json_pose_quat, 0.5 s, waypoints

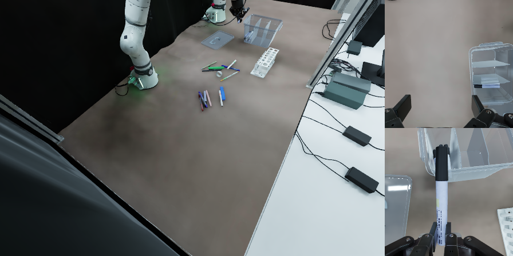R 373 125 245, 13 34 -93, 99 -13 9, 15. L 550 524 478, -1 7 -100, -7 -99 -7, 88. Camera 854 -1146 862, -34 44 -83, 83 55 -6
{"right": {"position": [0.373, 0.125, 0.245], "rotation": [0.085, -0.734, -0.653, -0.166], "gripper": 0.015}, "left": {"position": [0.550, 0.524, 0.478], "rotation": [0.035, -0.999, 0.037, 0.007], "gripper": 0.088}}

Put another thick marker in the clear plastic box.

{"right": {"position": [0.399, 0.288, 0.196], "rotation": [0.105, -0.694, -0.663, -0.261], "gripper": 0.000}}
